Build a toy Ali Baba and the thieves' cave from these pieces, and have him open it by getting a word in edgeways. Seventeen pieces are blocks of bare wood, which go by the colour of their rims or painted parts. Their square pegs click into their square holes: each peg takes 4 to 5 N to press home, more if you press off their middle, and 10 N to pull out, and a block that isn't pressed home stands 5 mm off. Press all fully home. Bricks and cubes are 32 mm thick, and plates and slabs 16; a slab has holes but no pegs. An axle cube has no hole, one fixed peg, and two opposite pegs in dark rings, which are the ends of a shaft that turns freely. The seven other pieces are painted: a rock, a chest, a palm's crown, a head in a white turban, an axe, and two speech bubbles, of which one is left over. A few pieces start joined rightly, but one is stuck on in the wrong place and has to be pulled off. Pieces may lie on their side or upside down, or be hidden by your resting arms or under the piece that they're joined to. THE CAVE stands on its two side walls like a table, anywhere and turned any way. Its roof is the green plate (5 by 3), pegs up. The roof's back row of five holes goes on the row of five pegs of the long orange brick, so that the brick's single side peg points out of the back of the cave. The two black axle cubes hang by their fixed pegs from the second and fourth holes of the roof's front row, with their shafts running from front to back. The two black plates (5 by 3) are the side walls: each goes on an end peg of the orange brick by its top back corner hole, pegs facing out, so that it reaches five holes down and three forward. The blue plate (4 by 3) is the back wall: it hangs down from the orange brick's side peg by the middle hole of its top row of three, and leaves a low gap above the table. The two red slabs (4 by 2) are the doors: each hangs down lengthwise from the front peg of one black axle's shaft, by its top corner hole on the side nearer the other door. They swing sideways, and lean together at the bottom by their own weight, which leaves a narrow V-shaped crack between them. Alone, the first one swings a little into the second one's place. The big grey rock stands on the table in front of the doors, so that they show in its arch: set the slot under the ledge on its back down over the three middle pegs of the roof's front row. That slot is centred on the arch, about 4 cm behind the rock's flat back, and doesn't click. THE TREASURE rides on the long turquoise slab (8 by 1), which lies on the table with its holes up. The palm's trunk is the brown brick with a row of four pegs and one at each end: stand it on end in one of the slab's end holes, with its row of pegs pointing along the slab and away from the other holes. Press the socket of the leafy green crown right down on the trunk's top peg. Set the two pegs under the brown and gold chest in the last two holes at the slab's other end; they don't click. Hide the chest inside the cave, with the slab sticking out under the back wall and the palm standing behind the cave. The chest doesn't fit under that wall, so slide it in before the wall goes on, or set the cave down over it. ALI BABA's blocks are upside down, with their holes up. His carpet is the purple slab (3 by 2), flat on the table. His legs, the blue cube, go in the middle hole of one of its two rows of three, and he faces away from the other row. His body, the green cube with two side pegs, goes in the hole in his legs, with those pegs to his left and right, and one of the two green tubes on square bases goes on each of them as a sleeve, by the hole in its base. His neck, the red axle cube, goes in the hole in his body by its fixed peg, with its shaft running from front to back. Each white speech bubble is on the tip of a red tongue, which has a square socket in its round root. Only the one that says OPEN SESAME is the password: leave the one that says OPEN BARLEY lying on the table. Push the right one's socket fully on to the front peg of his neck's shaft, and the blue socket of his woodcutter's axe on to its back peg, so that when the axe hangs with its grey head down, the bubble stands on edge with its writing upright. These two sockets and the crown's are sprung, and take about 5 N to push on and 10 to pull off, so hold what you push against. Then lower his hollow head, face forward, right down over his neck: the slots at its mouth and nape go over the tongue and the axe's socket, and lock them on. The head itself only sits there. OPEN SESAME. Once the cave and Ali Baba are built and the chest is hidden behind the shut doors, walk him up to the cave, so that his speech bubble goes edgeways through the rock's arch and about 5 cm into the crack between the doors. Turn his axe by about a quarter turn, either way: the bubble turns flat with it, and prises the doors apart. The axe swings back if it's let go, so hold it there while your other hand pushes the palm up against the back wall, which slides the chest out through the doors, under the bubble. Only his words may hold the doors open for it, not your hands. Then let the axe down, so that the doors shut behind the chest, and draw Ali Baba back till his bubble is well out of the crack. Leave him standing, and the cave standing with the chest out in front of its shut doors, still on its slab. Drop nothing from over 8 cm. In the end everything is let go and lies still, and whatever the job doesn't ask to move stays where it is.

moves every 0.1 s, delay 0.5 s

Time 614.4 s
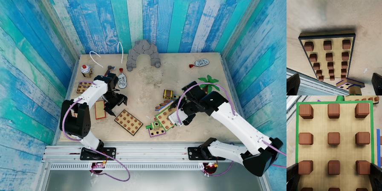C560 R533690329451587509443460572077 L460717348527594480564497576089

L484497500502499508500
L484496500502499508500
L484496500502499508500
L484496500502499507500
L484496500502499507500
L484496500502499507500
L484496500502499507500
L484496500502499507500
L486496499502499507500
L490497498501500506500
L493498497500500504500
L495499496499500503500
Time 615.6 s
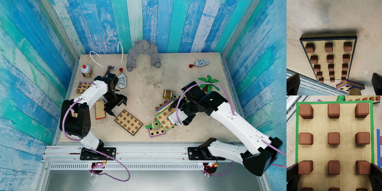C560 R533691329452587509443461572077 L459717348526595481564498577089

L496499496
L496499496
L497499496
L497499496
L497499496
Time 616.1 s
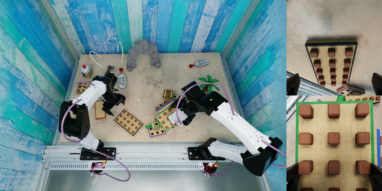C560 R533691329452587509443461572077 L456717349522596484563498578089

L497499496
L497499496
L497499496
L498499496
L498499496
L499500497
L499500497
L499500497
L499500497
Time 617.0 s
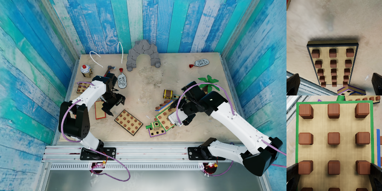C560 R533691329452587509443461572077 L456717349521596484563499577089

L500508496
L501515495
L501515496
L504515502
L506514507503499499500
L506515507503499499500
L506515507503500499500
L507515507503500499500
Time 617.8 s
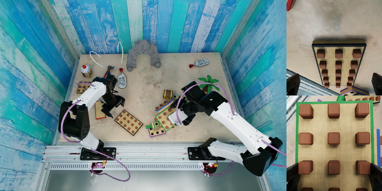C560 R533691329452587509443461572077 L455719345520596480563503578089

L508515506
L508513506
L508513506
L507513506
L506512505
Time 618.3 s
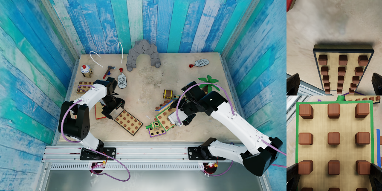C560 R533691329452587509443461572077 L455723345520596481562502579089

L506510505
L506509505
L506508504
L506508504
L505508504
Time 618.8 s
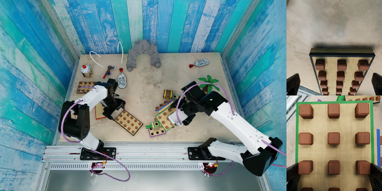C560 R533691329452587509443461572077 L455725345520596483561501579089

L505508504
L505508504
L505508504
L505508504
L505507503
L503505502
L502503501
L501502500
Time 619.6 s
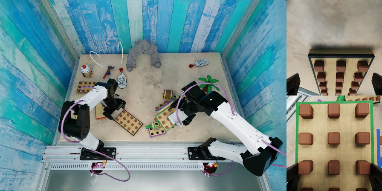C560 R533691329452587509443461572077 L456725345521596484561500579089

hold
hold
hold
L501503499
L502505499
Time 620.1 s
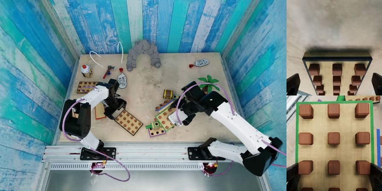C560 R533691329452587509443461572077 L457727346521597484562500579089

L502506499
L503506499
L503506499
L503506500
L502506500
L502506500
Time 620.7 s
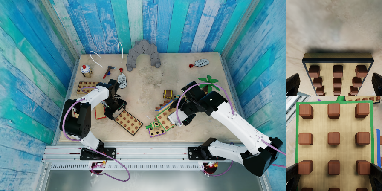C560 R533691329452587509443461572077 L457728346520596483562500579089

L502504500
L502502500
L502501501
hold
hold
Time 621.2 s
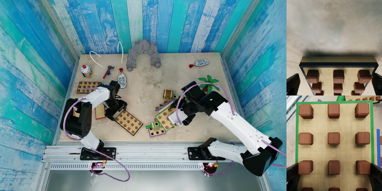C560 R533691329452587509443461572077 L457730345520596483562501579089

L501500500500500500460
L501500500500500500460
L501500499499500500460
L501500499499500500460
L501500499499500500460
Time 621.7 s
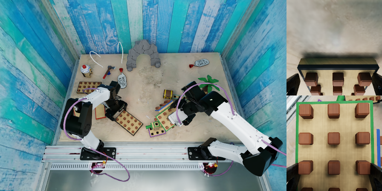C560 R533691329452587509443461572077 L457731345520597484562500579089

hold
hold
hold
hold
R502491506502501501490 L500490499
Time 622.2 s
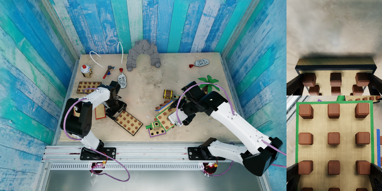C560 R533691329452587509443461572077 L458731345520597484562500579077

R504483513504503502490 L500479499
R508469523507506504490 L500467500500501500490
R511455531511508505490 L499457502
R514450533513508506490 L498460506504503499490
R515453530512507505490 L496467508507506499490
R516459527511506504490 L495473510509508499490
R511471518507503503490 L495478508508508499490
R511470518508503503490 L494476514511509498490
R513467521509504503490 L493473518513511498490
R516460527511506504490 L493470523516513498490
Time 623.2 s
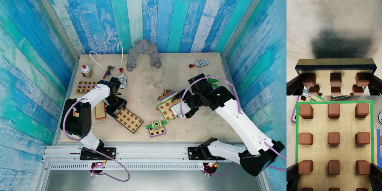C560 R537679338449583522452452573077 L458724347520597484562500578077

R512465523511504504490 L493472521515511498490
R512467525510503504490 L492472522515511499490
R513469528510503504490 L492471524517512499490
R516466536511505504490 L492467529519513499490
R512470528511503503490 L493470525517511499490
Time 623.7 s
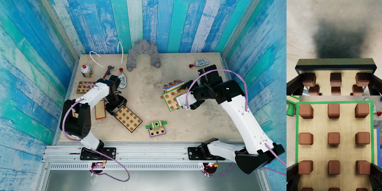C560 R544668348451580535461444573077 L458721351519597489570494571077

R510473531511502504490 L493468527518512499490
R509475537511501504490 L493467528520512500490
R512474547512502504490 L492464532522513500490
R508475540512501504490 L493467529520511499490
R505479540512500504490 L493465531521511500490
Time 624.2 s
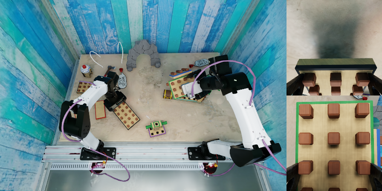C560 R549662357453577544467439572077 L457717356519598496577488562077

R502483542512499505490 L493463532522512500490
R503486550511498506490 L493460535524513501490
R503485543511498505490 L493462531522511500490
R499488542511498505490 L494461531522511501490
R495490541510496506490 L494460532523512501490
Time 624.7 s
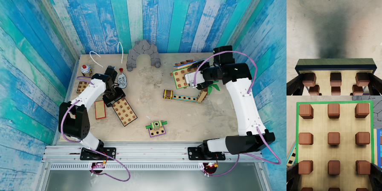C560 R554660369454575548472437573077 L456713361518598504585482550077

R493494546510496507490 L494456535525513501490
R495492540510496506490 L494459532523510501490
R493496537509496505490 L494457533525511501490
R490496537508496506490 L495454535526513502490
R488496537508495507490 L495452536527513502490
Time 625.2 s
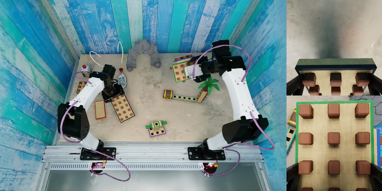C560 R555664382453574548475437573077 L455709367518598512590478537077

R486502538507495507490 L497446541530515503490
R483506536506494507490 L498443543533517503490
R480504532507494507490 L501440545535519503490
R478501529507494508490 L503438547536520504490
R478495522507494507490 L507437547537520503490
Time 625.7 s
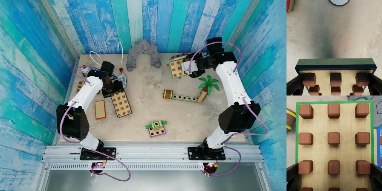C560 R553672394449573545475437574077 L455704373519596522595476522077

R481491519507495507490 L510437548538521503490
R486486515507496507490 L515439546538522502490
R490482513507497506490 L520439546537523502490
R492479511507498506490 L526441545537524500490
R493479510507498505490 L529443545537524500490
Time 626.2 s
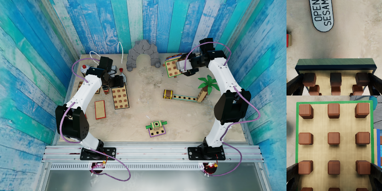C560 R548684404444573540474439575077 L456696384523589540597478494077

R493480509507498505490 L534449542536525499490
R493481509507498505490 L537453540536526500490
R493481509507498505490 L539455537536527499490
R493481509506498505490 L540458534536527499490
R493481508506498505490 L541462530536526499490
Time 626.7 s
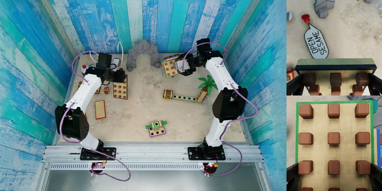C560 R546685406443572539474439575077 L460689394530578556594487468077

R493481508506498505490 L541466526535526499490
R493482508506498505490 L541469522535526500490
R493482508506498505490 L540469520536526499490
R493482508506498505490 L540469516537526499490
R493482508506498505490 L540469513537526499490
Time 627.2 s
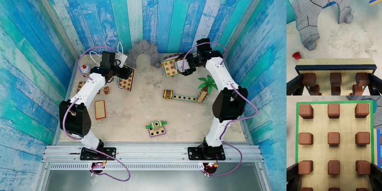C560 R546685406443572539474438574077 L471685403543565563583498444077

R493482508506498505490 L540469509538526498490
R494484507505498505490 L539470506538525498490
R496488505504499503490 L537472502538525498490
R498495503 L536472500539525498490
L533472497539524497490
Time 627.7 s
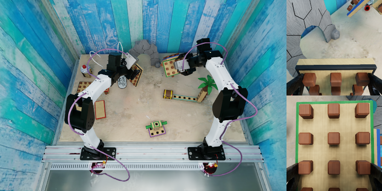C560 R546684406442572539474438574077 L484689408559552562565514426077

L531472495538522496490
L522469496532517496490
L519467495531515496490
L517467495530514496490
L514469496527512495490
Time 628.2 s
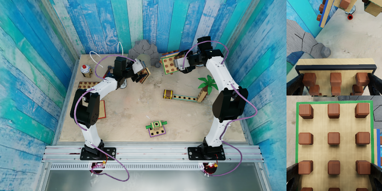C560 R545680408439567542475434571077 L498694408575538554542536417077

L513473495524511496490
L511474495523511496490
L511472496522510496490
L511471498520508496490
L512471500518507496490
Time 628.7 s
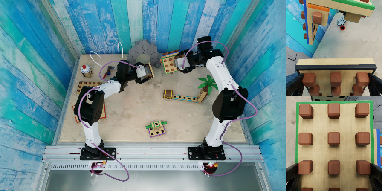C560 R544680408439567542475434571077 L504696405583528548529551419077

L512470501517506495490
L511468503516505495490
L509465504517504495490
L506462505517504494490
L505460506517503494490
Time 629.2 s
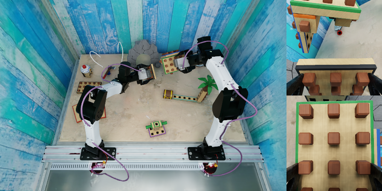C560 R544680408439567542475434571077 L507697404586525545524557421077

L504461506517503494490
L504461506517503495490
L504461506517503495490
L504461506517503495490
L504461506517503495490
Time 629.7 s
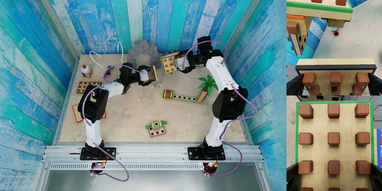C560 R544680408439567542476434571077 L509699403586526543523556421077

L504462506517503495490
L504463506516503494490
L503467504513502495490
L502473503511502496490
L501476502509502496490
L501476502509502496490
L501476502509502496490
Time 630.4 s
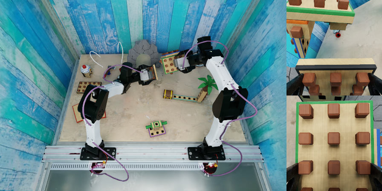C560 R544680408439567542476434571077 L510697404587523544523560423077

L501476503509502496490
L501476503509501496490
L501476503509501496490
L501476503509501496490
L501476503509501496490
L501476503509501496490
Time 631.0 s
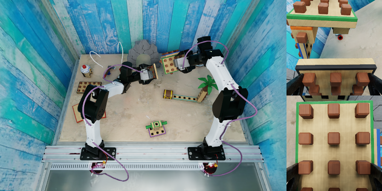C560 R544680408439567542476434571077 L510695404588522543522561424077

L501478503508501497490
L500482502507501497490
L499488501504501498490
L499492500
L498494500
L498495501
L498495501
L498495501
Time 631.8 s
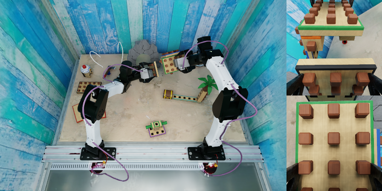C560 R544680408439567542476434571077 L511691405589516544523565428077

L498495501
L498495501
L498495501
L498495501
L499495501
L499496500
L499496500
L499497499
L499497499
L500498499
L500497499
L499498499
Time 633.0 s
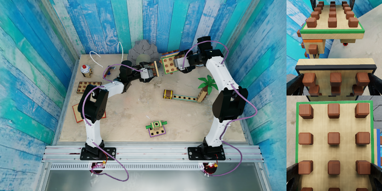C560 R544680408439567542476434571077 L511690405589515543523566428077

L499498500
L499498500
L499498499
L499498499
L500498499
L500498499
L499498499
L499498500
L499498499
L500498499
L500498499
L499498499
L499498500
L499498500
L499498499
L499498499
L500498499
L500498499
L499498499
L499498500
L499498500
L499498499
L499498499
L500498499
L500498499
L500498499
L499498500
L499498500
L499498500
L499498499
L499498499
L499498499
L500498499
L500498499
L500498499
L499498500
L499498500
L499498500
L500498499
L500498499
L500498499
L499498500
L499498500
L500498499
L500498499
L500498499
L499498500
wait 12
L503501501
L506501501500499501490
L507500502
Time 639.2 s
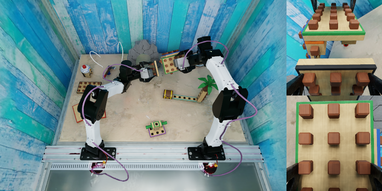C560 R544680408439567542476434571077 L511689404589515543523566429077

L508500505
L510501505
L511505505
L509510505498497502490
L506514505497497502490
L504516506496497502490
L503516507496497502490
L503516507496497502490
L503516506496497502490
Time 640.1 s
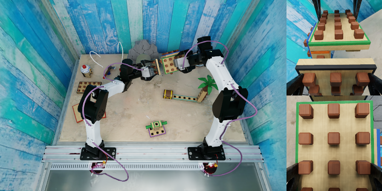C560 R544680408439567542476434571077 L513685405590512542523568431077

L502517506496497502490
L502518506496497502490
L502517506496497502490
L502518506496497502490
L502518506496497502490
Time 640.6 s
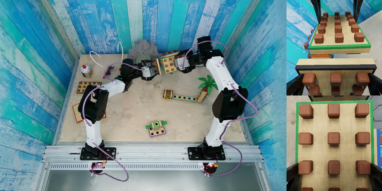C560 R544680408439567542476434571077 L514685404590512542523568431077

L502518506496497502490
L502517506496497502490
L502518506496497502490
L502517506496497502490
L503517505496497502490
L503517505496497502490
L503517505496498502490
L503517504496498502490
L502517505496498502490
L502517505496498502490
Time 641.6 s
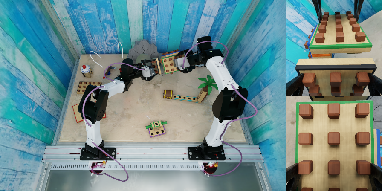C560 R544680408439567542476434571077 L514685405590512543524569431077

L502517504496498502490
L502517504496498502490
L502517505496498502490
L502517504496498502490
L502517504496498502490
L502517504496498502490
L502517504496498502490
L502517505496498502490
L502517504496498502490
L502515503496499502490
L502511502497499501490
L502510502497499501490
L502510502497499501490
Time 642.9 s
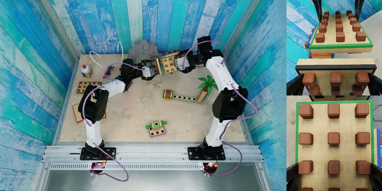C560 R544680408439567542476434571077 L514685405589512543524569431077

L501510502497500501490
L501510502497500501490
L501510502497500501490
L501510502497500501490
L501510502497500501490
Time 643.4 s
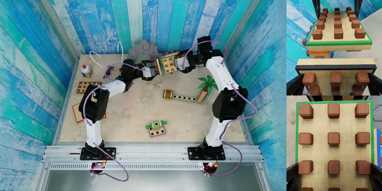C560 R544680408439567542476434571077 L514686405589513544524568431077

L501510502497500501490
L501509502497499501490
L501507501
L500502500
L500501500
hold
L502500500
L503500499
L504500500
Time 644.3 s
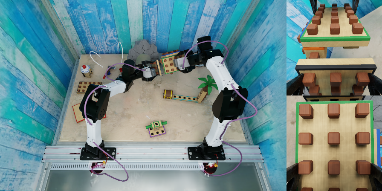C560 R544680408439567542476434571077 L514689406589515544524567430077

L504499500
L503499501
hold
hold
hold
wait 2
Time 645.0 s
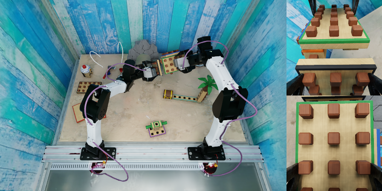C560 R544680408439567542476434571077 L515688406589515544524567430077

hold
hold
hold
hold
L500498500
hold
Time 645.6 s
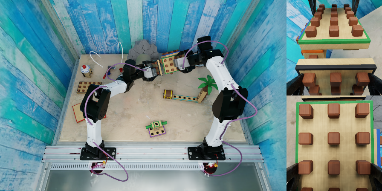C560 R544680408439567542476434571077 L516689406588515544524567430077

hold
hold
hold
R499500499
R498500499
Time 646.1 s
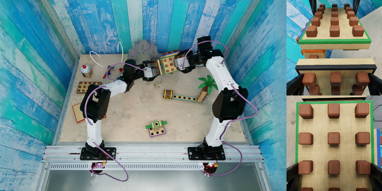C560 R544680408439567542476434571077 L516689406588515544524566429077

R496500498
R495500498500499500490
R495500498
R495500498
R495500498
R495500498
R495500498
R495500498
R495500498
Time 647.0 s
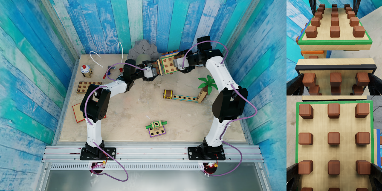C560 R544680408439567542475434570077 L516689406588515544524566429077

R496500498
R496500497
R496500497
R497500497
R497502497 L501495499502501499490
R497504497498499500490 L502492498503502499490
R498505496 L503489497504502498490
R498507496 L504486497505503498490
R498507496497499499490 L504486497505503498490
R498509496497499499490 L504483496506503497490
R499511496496500499490 L505481495507504497490
R499511495496500499490 L505480495507504497490
R501511496496500499490 L504481495507503497490
R502511497496500499490 L504481496507503497490
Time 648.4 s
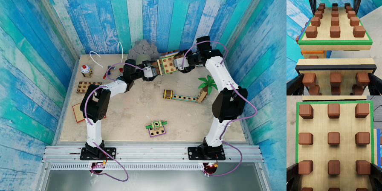C560 R544680408439567542475433570077 L516689406588515545525566429077

R503511497496500499490 L504481496507503497490
R503511497496500499490 L504481496507503497490
R503511497496500499490 L504481496507503497490
R502511496496500499490 L504481495507503497490
R502511496496500499490 L504481496507503497490
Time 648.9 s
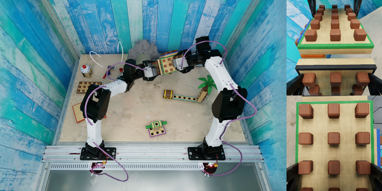C560 R543680408439567542475433570077 L516688406588515545525567430077

R503511497496500499490 L504482496507503497490
R503511497496500499490 L503482496507503497490
R502511497496500499490 L503482496507503497490
R502511497496500499490 L503482496507503497490
R503511497496500499490 L503482496507503497490
R502511496496500499490 L503482496507503497490
R502511496496500499490 L503482496507503497490
R502511496496500499490 L503482496507503497490
R503511496496500498490 L503483496506503497490
R503512496496500498490 L503483496506503497490
R503512496496500498490 L503484496506503497490
R503511496496500498490 L503484496506503497490
R503512496496501498490 L503484496506503497490
R503512496496501498490 L503484496506503497490
R503512496496500498490 L503484496506503497490
R503512496496500498490 L504484496506503497490
R503512495495501498490 L504485495505503498490
R504513495495501498490 L504486495505503498490
R504514495495501497490 L504487495504503498490
R504514495495501497490 L504487495504503498490
R498506495497499500490 L504494496502503500490
R492499494499497502490 L505500497500502501490
R489499492499496503490 L507499496500503502490
R486499490498494504490 L509498494500504502490
R482498488498493505490 L511496493500505503490
R479498485497491505490 L513496492500507503490
R476498483497490506490 L515496490500507503490
R474499480496489506490 L517497489500507502490
R475500480496490506490 L516499488499507502490
R473499478496489506490 L518498487500508502490
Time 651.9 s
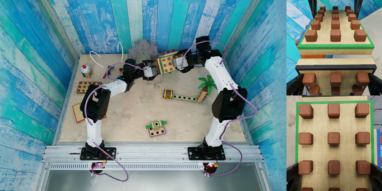C560 R542679408438566542475432569077 L516687407588514545525568431077

R470499477495487507490 L520497486500508501490
R469499475495487507490 L521498485500508501490
R466498473495486508490 L523497484500509501490
R464498472495485509490 L524496483500509501490
R462498470494484509490 L525496483501510501490
